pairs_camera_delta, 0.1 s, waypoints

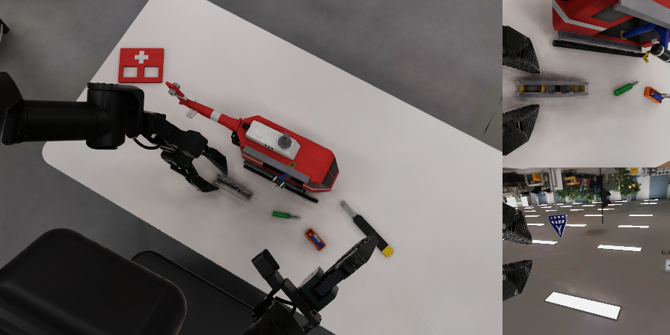R 227 135 900, 70 -68 -21, -26 4 -97, 21. L -77 30 1197, 59 51 63, -48 84 -23, 39. Camera 1179, 0 -26 -97

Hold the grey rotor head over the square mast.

R: position x=+0 y=+0 z=+0 rotation rx=-0.1 ry=-0.2 rz=-0.4 grip=+1 | L: position x=+0 y=+1 z=+0 rotation rx=+0.0 ry=-0.1 rz=-0.1 grip=-39
